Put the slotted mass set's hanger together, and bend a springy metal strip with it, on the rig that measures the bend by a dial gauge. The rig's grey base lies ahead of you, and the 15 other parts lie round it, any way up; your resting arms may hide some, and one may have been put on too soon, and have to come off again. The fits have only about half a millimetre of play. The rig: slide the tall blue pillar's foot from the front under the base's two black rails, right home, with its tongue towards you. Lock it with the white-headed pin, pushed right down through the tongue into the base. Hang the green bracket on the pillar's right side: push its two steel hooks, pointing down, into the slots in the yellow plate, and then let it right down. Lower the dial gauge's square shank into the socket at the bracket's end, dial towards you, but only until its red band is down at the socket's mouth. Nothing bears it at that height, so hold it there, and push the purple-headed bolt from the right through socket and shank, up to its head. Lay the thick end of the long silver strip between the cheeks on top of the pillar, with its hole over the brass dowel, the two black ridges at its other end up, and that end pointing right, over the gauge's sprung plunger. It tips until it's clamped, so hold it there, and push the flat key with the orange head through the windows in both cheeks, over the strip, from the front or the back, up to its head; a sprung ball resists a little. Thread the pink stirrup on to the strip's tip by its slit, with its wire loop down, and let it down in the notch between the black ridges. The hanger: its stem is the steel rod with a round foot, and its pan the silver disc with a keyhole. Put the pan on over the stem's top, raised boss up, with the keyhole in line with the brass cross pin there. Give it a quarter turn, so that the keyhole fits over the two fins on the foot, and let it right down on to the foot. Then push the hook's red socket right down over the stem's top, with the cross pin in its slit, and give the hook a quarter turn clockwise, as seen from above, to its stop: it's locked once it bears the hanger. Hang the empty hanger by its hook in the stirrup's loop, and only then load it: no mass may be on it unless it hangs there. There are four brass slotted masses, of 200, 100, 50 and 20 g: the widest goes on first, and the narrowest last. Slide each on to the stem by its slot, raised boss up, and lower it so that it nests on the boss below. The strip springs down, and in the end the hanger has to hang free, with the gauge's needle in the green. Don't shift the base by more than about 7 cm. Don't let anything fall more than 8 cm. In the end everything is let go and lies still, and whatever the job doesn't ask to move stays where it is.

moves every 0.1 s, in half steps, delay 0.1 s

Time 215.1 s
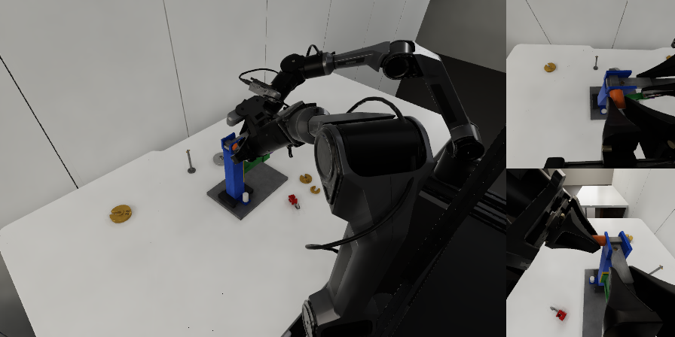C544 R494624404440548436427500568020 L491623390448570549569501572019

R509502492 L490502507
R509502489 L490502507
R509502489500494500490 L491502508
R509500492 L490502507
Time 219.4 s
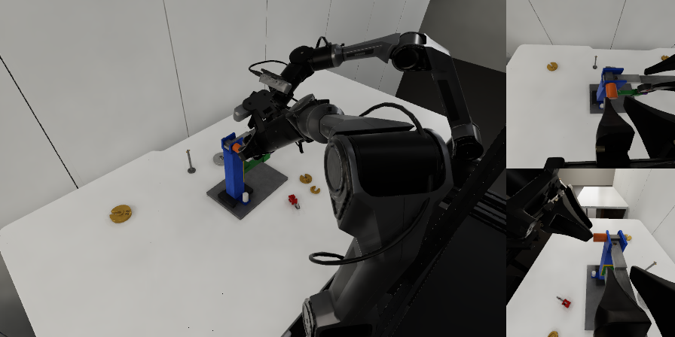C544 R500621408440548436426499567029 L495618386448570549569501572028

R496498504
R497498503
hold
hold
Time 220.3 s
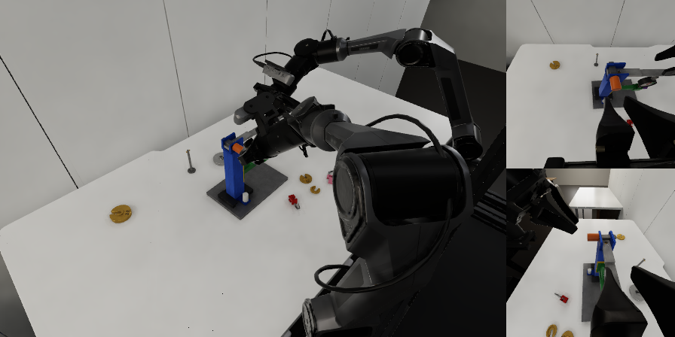C544 R504615413439550439428497569035 L496615377451572550571500570028

R574488467513490476511 L497478422497504497500
R576496460518490472511 L497478419496504496500
R571502459518492472506 L497480425496504496500
R574514465520494472500 L499480424496506496500
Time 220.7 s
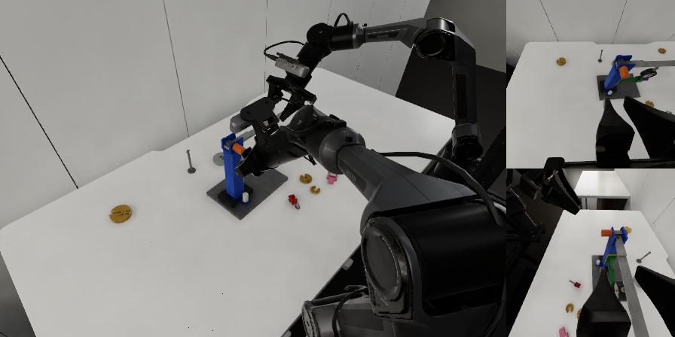C544 R514612409447562442426499567046 L496610364454573550573500568028

R580526473525494471500 L501480421499506496500
R567528483522496476500 L503484439499506496500
R565542493522494476500 L504484443499506496500
R566556500524492476500 L505484442499506496500
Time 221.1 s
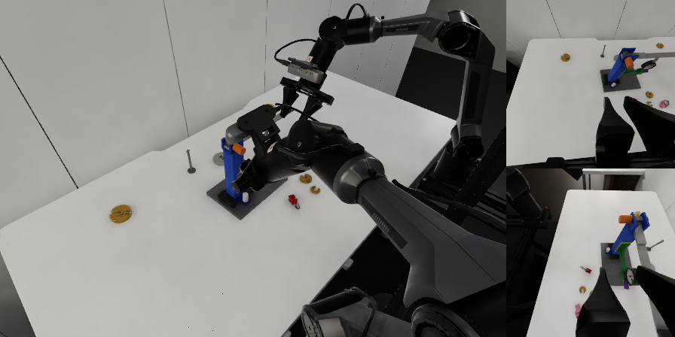C544 R524614406456574449425500566046 L497607352457574551575499566028

R559554501522492479500 L504486452
R561558505523492478500 L505488456500506497500
R562560510524490479500 L502486459
R558558511523490481500 L502486462500504497500
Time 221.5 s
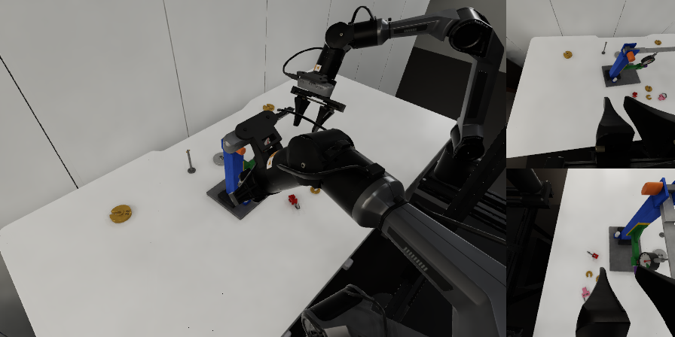C544 R534622408468584457422502563046 L497604344459575552577498564028

R561560514523488481500 L502492479
R565562515524486479500 L499496493
R559556515523486481500 L496494501
R559560515524486482500 L496494504
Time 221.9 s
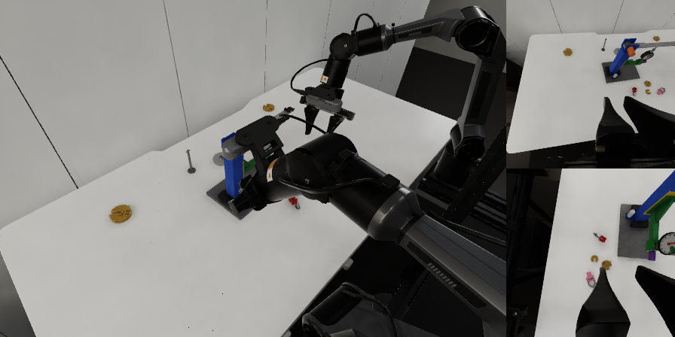C544 R544631410479592466419503558046 L498604341461576552578498562028

R559566518527484482500 L496494504
R553560515524486485500 L494494503
R548566515524484485500 L494494503
R545572515526482486500 L497494503
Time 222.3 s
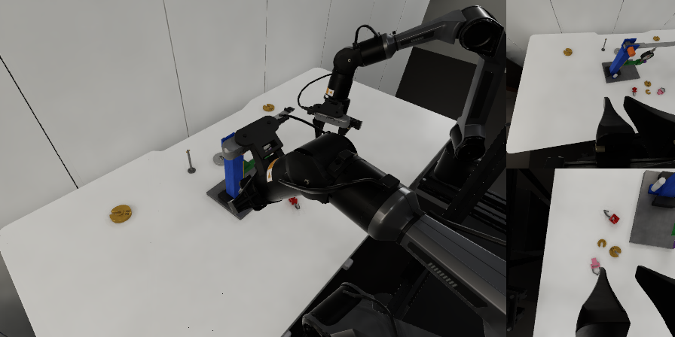C544 R551640413488597478415502552046 L498604340461576552578497563028

R541570513524482488500 L497494503
R539574509523482486500 L499496501
R537574506521482488500
R532570505519482488500
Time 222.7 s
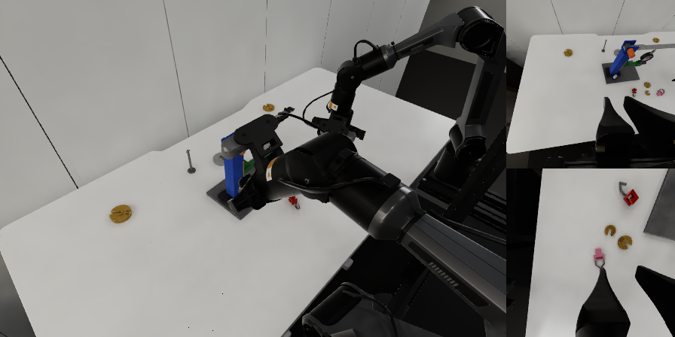C544 R556649415494599489411500545046 L498603341461576552578497563028

R528558503516484490500
R524550502510488493500
R520544500507490493500
R518540499504490493500
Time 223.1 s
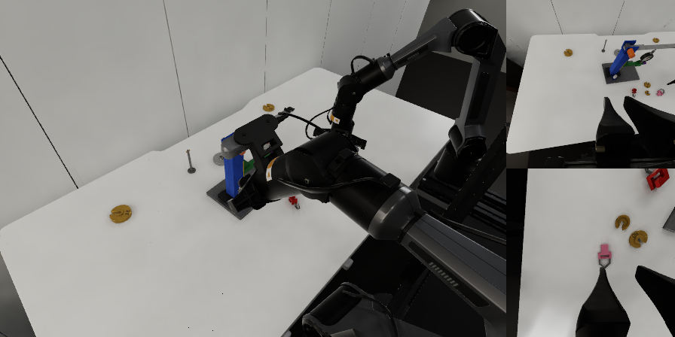C544 R559656416496600495408499540046 L498603341461576552578497563028

R517536497504492493500
R517530497503492494500
R517530497503494494500
R516530499502496493500
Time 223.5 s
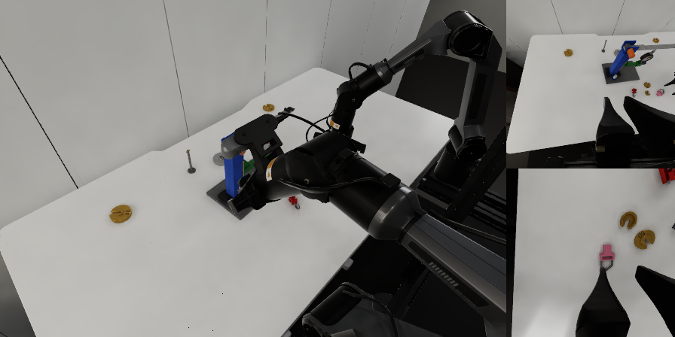C544 R559659416497600497408498538046 L498603341461576552578497563028

R516532499502496493500
R514526497502496493500
R514520497500496494500
R517516497500496494500
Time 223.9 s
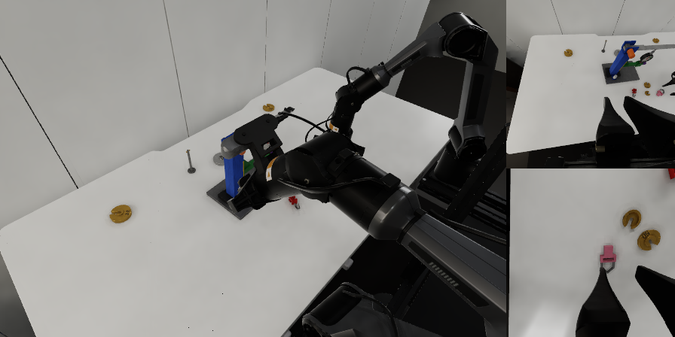C544 R559662416497600497408499538046 L497603341461576552578497563028

R517514497500496494500
R517514497502496493500
R517514497502496493500
R514512497501496496500
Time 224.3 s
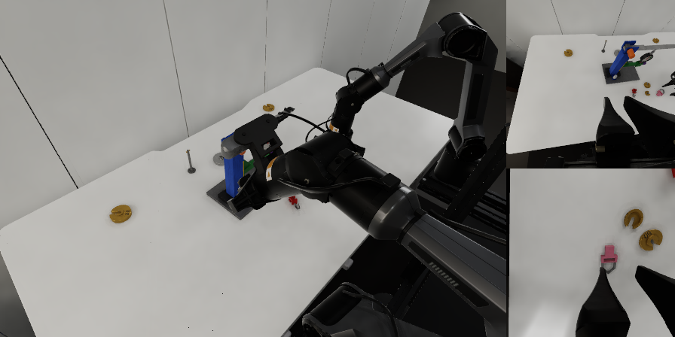C544 R560663416498600497407500538046 L497603341461576552578497563028

R509508497
R503504497
R500500500
hold
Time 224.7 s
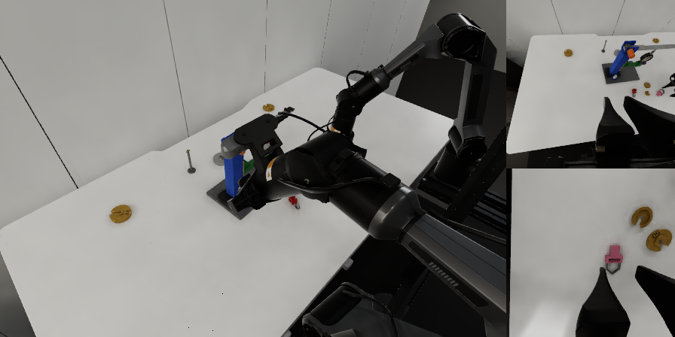C544 R561664416499600497407500536046 L497603341461576552578497563028

hold
R500514500
R500526500497500500500
R500532500
R499528501
R499522501
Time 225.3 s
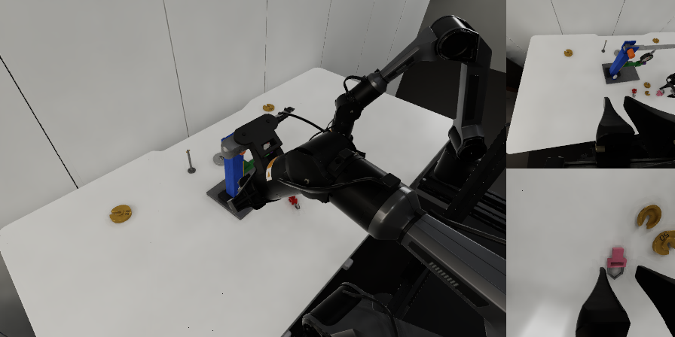C544 R561668415500600497407501536046 L497603341461576552578497563028

R499520501
R499518501
R500514503
R500510503
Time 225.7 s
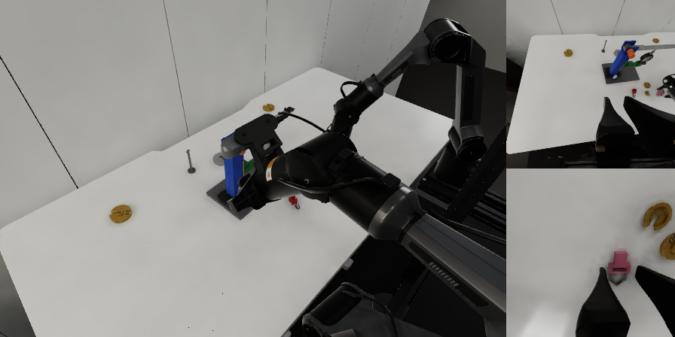C544 R561671415500600497407501536046 L497603341461576552578497563028

R500508503
R501506501499500501495
R503504503499500501495
R503502503499500501492
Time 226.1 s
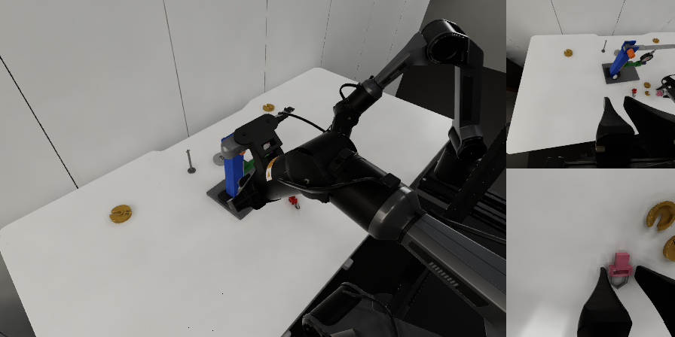C544 R561672415499600497407500536042 L497603341461576552578497563028

R501502501499500499494
R500500500499500499493
R499500501499502499495
R496500501499502501494
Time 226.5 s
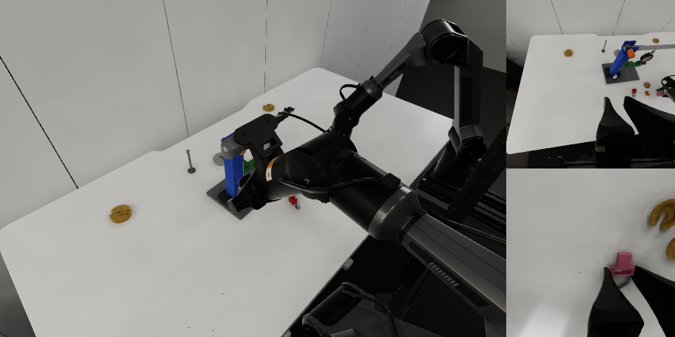C544 R561673415499600496406501535033 L497603341461576552578497563028

R496498501499500501495
R496498501500500503493
R497498500500500500494
R497498500500500500470
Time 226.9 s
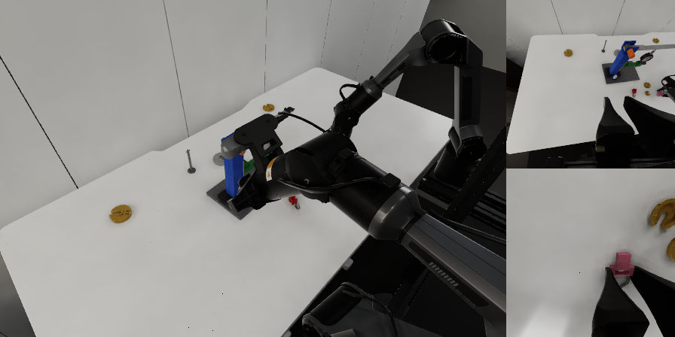C544 R561673415499600496407501535031 L497603341461576552578497563028

R499498501500500500470
R497500500501500501471
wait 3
R500478500 L498510521504500499500
R501456499 L496520542509498495500
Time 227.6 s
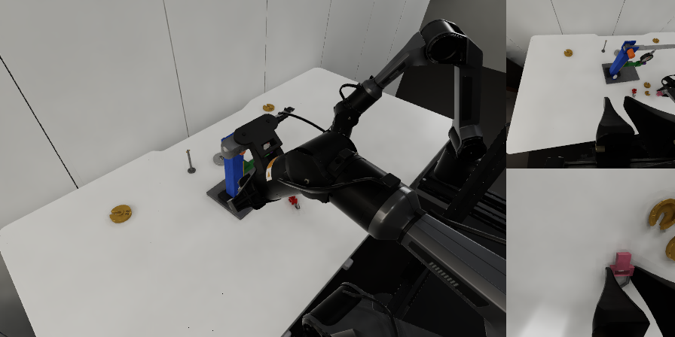C544 R561672415499600496407501536030 L497602341460575553578497563028

R500448492494508500490 L500530561516496490492
R499450484489516500490 L503546572514494486492
R499458482486520500490 L506548569514496486500
R499470479484522501490 L514550570514496483500
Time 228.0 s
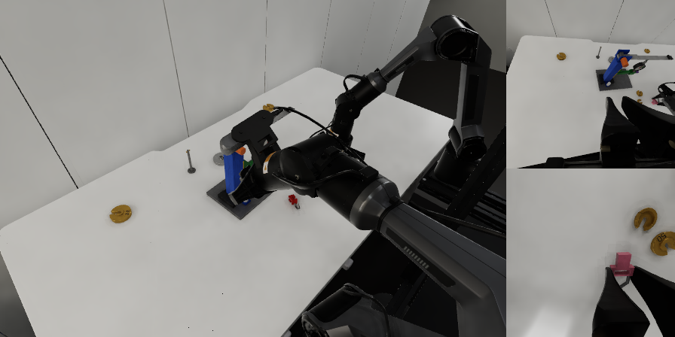C544 R560665414499600492409502541030 L497606352463571560575485564021

R498478477483524500490 L521552568514498483500
R498484477484526501490 L526552567516496482500
R496484476482526501490 L534552564515498480500
R496484476482528501490 L540554562516498479500
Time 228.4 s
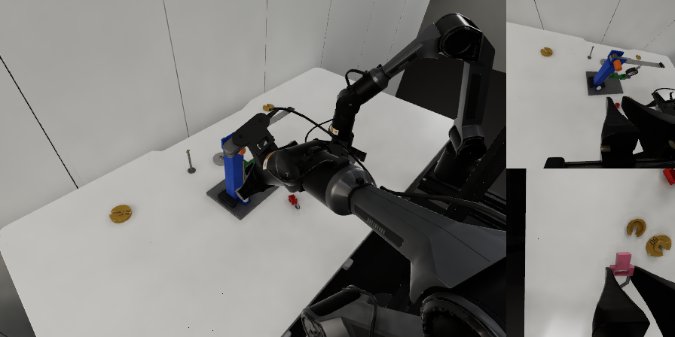C544 R560663410497599484415505552030 L501614364469569565572472563020

R499484476482526501490 L544554557515500480500
R498486474482526501490 L550554552515500478500
R502486473482526498490 L557556548513502476500
R505488473482526498490 L559554544513504476500
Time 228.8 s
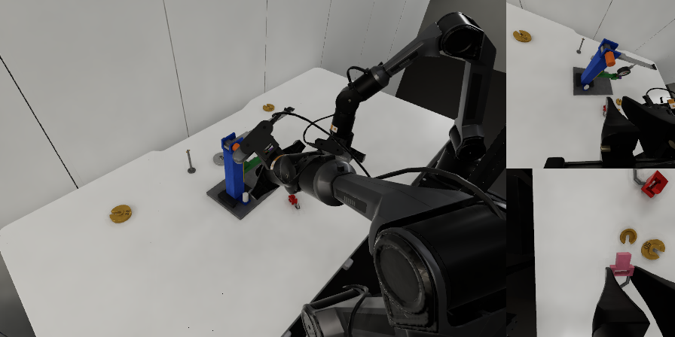C544 R558662407492597476423509563030 L508621373477566572568458560020

R506488472482528498490 L564554538512504475500
R503488472480528500490 L570554532510504470500
R502490473483526500490 L570552527509504472500
R500490475482528501490 L575552520508506470500
